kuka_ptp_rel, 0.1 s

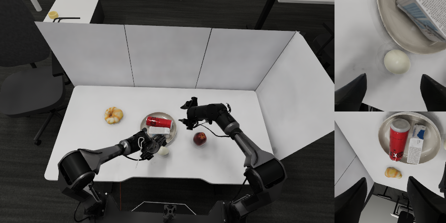R joints 29 95 -80 22 45 106, 369 -58 232, 36 51 -78, -93 12 -36, 52. L joints -47 95 -56 2 37 -91, 241 53 95, 21 -23 -95, 65 -70 31, 68. Camera -83 9 994, 52 1 -85, 5 -100 2

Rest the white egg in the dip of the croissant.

R: GRIP(52.5)
L: PTP_REL {A1 -0.03, A2 -0.14, A3 0.09, A4 0.01, A5 -0.06, A6 -0.02}
L: GRIP(67.9)
